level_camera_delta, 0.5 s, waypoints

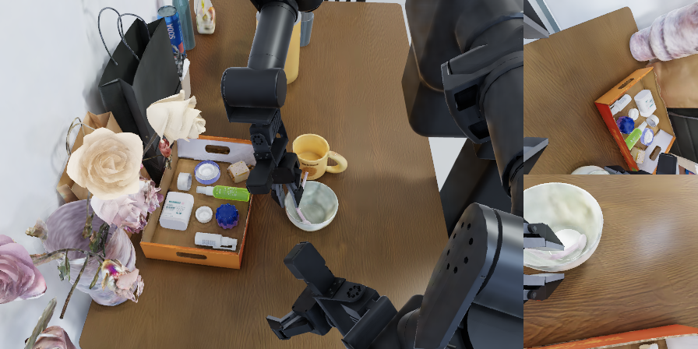R 56 892 618, 26 93 -25, -92 32 23, 29. L 35 799 338, -55 71 44, 62 0 78, 106. Camera 950, -1 79 61, 100 1 0

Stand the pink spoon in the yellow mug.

R505438538479507522501 L500500500500500500499
